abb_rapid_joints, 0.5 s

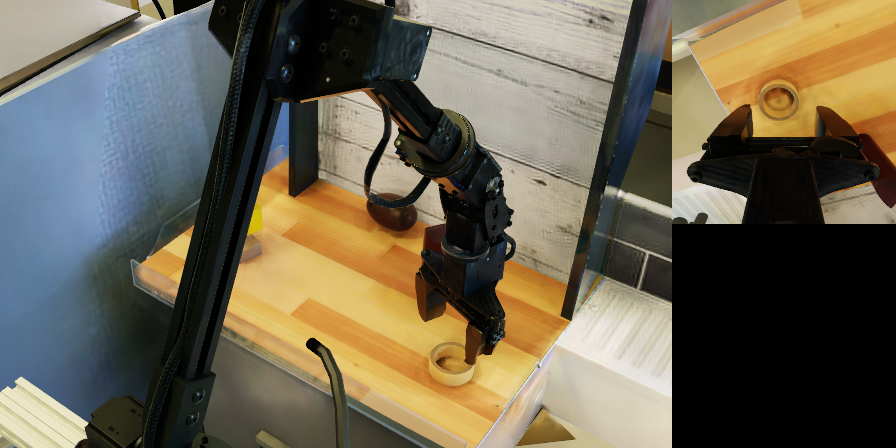R joints -1 26 22 3 39 15, 323 -7 47, 3 0 -100, 32 95 1, 56. Camera -185 -262 601, 62 48 -62, 61 -79 0
MoveAbsJ [-1.0,26.0,22.2,3.1,39.5,15.3], vmax, fine, tool0;
g_MoveTo 56.0;

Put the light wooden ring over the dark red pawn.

MoveAbsJ [-1.4,27.7,23.2,3.5,37.3,14.8], vmax, fine, tool0;
